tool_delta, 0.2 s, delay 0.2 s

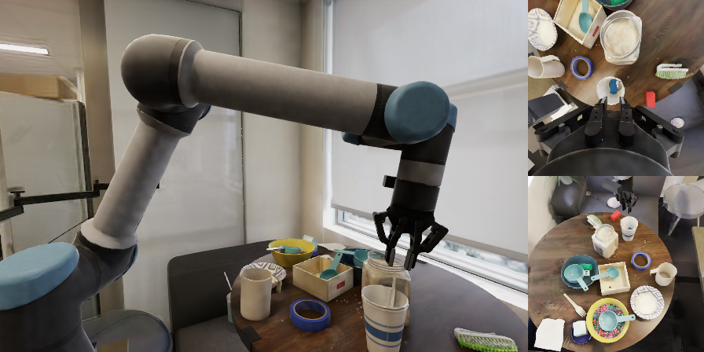R 271 208 498, -16 99 4, 95 17 -25, 26. Camera 409, 0 8 100, 100 1 0

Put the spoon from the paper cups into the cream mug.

R532509536500499494501
